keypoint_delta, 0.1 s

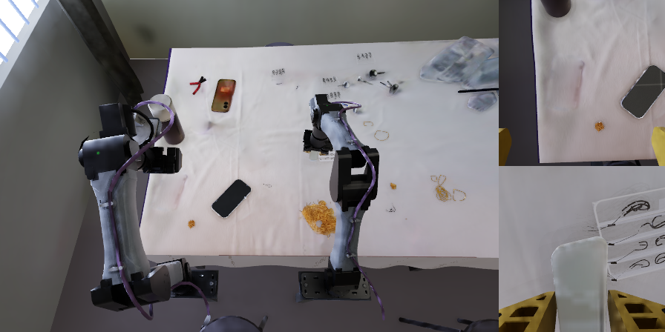R 227 897 532, 5 100 8, 97 -3 -22, 31. L -252 638 356, 2 89 46, 100 0 -4, 92. Camera 950, -1 89 47, 100 1 0

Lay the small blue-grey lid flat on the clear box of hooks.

R540482504499497510480500529 L500500500505500499496500500
